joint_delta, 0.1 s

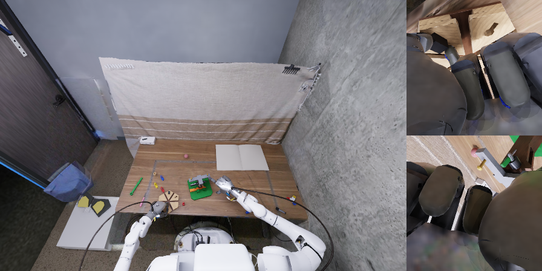R joints -45 -69 -36 -135 -46 -9 7, 484 -35 206, 34 40 -85, -78 -39 -49, 93, tips -25 -114 238, -29 -220 238, 4 -138 136, 28 -137 128, 36 -151 114. L joints 100 42 -18 -112 44 -15 -14, 371 319 28, 5 -18 -98, 100 7 4, 18, tips -52 154 219, -50 180 220, -24 140 124, -1 144 121, 16 150 113. Camera -42 73 1317, 67 -2 -74, -2 -100 1

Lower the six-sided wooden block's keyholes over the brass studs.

R500500500500500500500501t500499500i500501500m500500500r500500500 L508499486484492503486482
